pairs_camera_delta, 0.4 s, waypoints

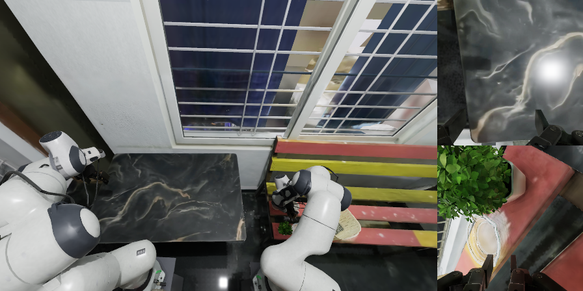R 521 518 1256, 33 90 29, -44 -13 89, 26. L -614 191 903, -2 64 77, 100 4 0, 87. Camera 1081, 3 -64 -77

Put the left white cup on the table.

R: position x=-28 y=-57 z=-20 rotation rx=+12.8 ry=-2.2 rz=+9.2 grip=+56 | L: position x=+0 y=+0 z=+0 rotation rx=-0.1 ry=+0.0 rz=+0.1 grip=+1
